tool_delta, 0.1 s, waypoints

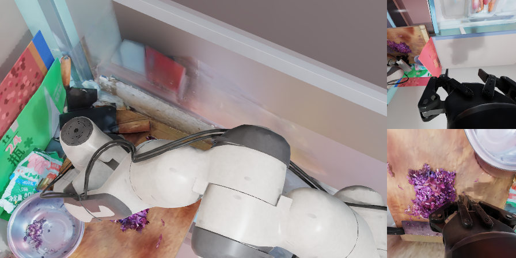R -236 1237 397, 0 100 -1, -91 1 40, 15. L -255 851 -179, -45 87 21, -47 -3 -88, 88. Camera 1250, 0 91 41, 100 0 0

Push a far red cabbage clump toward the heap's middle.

R502489494500499500485
